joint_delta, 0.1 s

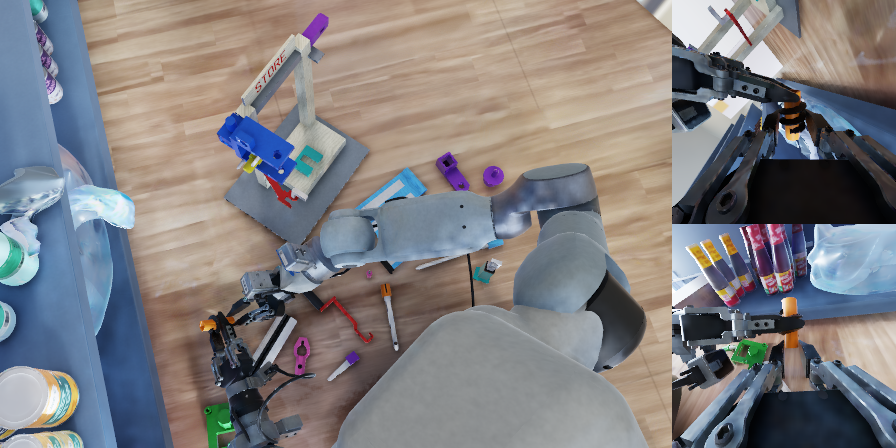R joints -47 52 -27 93 31 -14 -23, 371 64 195, 25 81 -53, 91 -39 -17, 20. L joints 90 -68 -7 -93 120 17 -13, 387 84 208, 91 -39 -17, 14 65 -74, 34. Camera 116 44 1433, 19 -20 -96, -72 -69 0

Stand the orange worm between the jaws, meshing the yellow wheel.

R500500500500500500500480 L499499500504502504496466
